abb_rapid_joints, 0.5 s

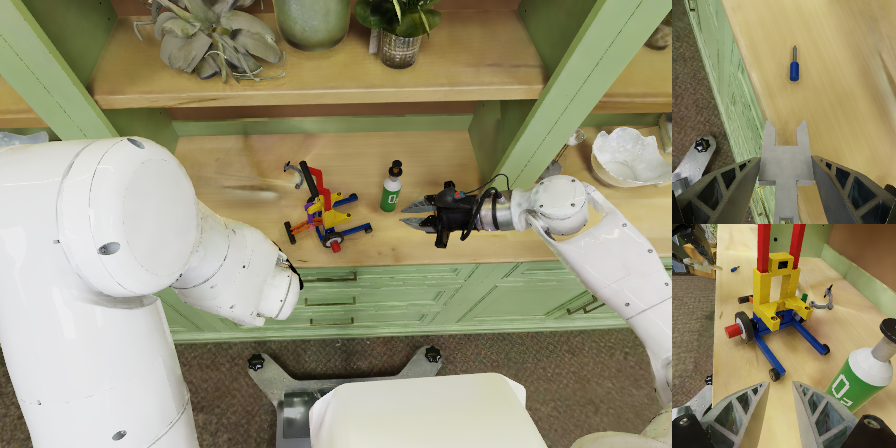R joints -55 -31 47 -88 34 10 54, 498 -127 109, 32 77 -55, 95 -29 14, 20. L joints -45 -88 80 -126 105 -32 -12, 419 238 59, 48 30 -82, 85 -37 37, 38. Camera 85 53 809, 50 -2 -87, -5 -100 0
T_ROB_R: MoveAbsJ [-54.7,-31.0,46.9,-88.3,34.2,10.2,53.9], vmax, fine, tool0;
T_ROB_R: g_MoveTo 20.3;
T_ROB_L: MoveAbsJ [-44.7,-87.5,79.9,-126.4,104.7,-32.2,-12.2], vmax, fine, tool0;
T_ROB_L: g_MoveTo 37.5;

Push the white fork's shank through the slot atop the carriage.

T_ROB_R: MoveAbsJ [-46.0,-33.1,44.5,-77.0,22.8,-9.1,65.9], vmax, fine, tool0;
T_ROB_R: g_MoveTo 19.7;
T_ROB_L: MoveAbsJ [-48.5,-79.0,75.2,-129.7,95.7,-24.5,-10.2], vmax, fine, tool0;
T_ROB_L: g_MoveTo 0.0;
